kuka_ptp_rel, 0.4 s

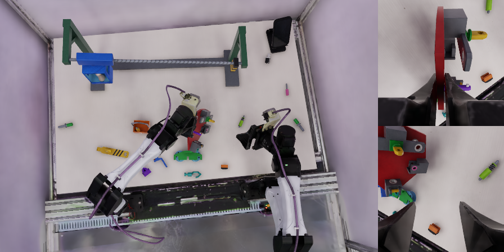R joints -6 42 35 -33 -35 10, 220 -224 168, 67 51 -54, 24 -84 -49, 61. L joints -47 96 77 -31 3 -22, 274 -27 161, 39 -51 -77, -50 -82 29, 8. Camera 40 21 1391, 19 -3 -98, -10 -99 1

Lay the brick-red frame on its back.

R: PTP_REL {A1 29.71, A2 -4.29, A3 -9.28, A4 15.54, A5 31.18, A6 16.29}
R: GRIP(60.2)
L: PTP_REL {A1 8.08, A2 -1.02, A3 -3.17, A4 5.82, A5 12.93, A6 -3.87}
L: GRIP(0.0)
